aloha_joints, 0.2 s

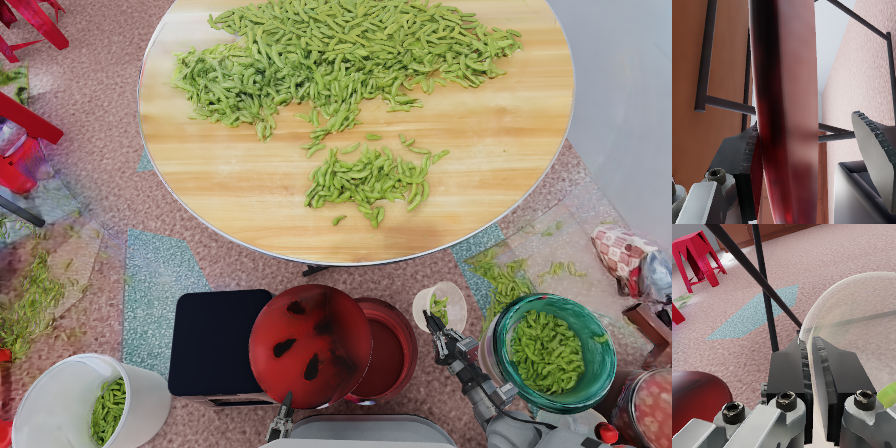R joints -73 30 -32 101 47 46 13, 330 -149 -116, 86 48 -18, 42 -86 -29, 8. L joints 95 -67 7 -54 66 5 -79, 145 181 -246, 96 -27 1, -1 -8 -100, 42. Camera 143 -4 880, 38 7 -92, 2 -100 -6
[1.661, -1.165, 0.122, -0.944, 1.154, 0.087, -1.386, 0.42, -1.275, 0.520, -0.555, 1.758, 0.822, 0.807, 0.227, 0.08]

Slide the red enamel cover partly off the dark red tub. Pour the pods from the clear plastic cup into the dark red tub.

[1.674, -1.156, 0.095, -0.943, 1.121, 0.072, -1.401, 0.26, -1.346, 0.655, -0.455, 1.654, 0.849, 0.798, 0.112, 0.00]
